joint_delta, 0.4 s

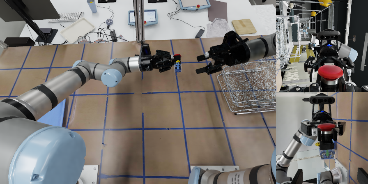R joints 64 -76 88 -42 -36 -62, 512 -230 361, -11 95 -29, -3 -29 -96, 88. L joints -104 -122 -93 -85 -15 31, 560 -165 341, -10 -97 22, 3 22 97, 30. Camera 202 -14 811, 41 5 -91, 0 -100 -5

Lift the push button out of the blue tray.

L466481517486453529470
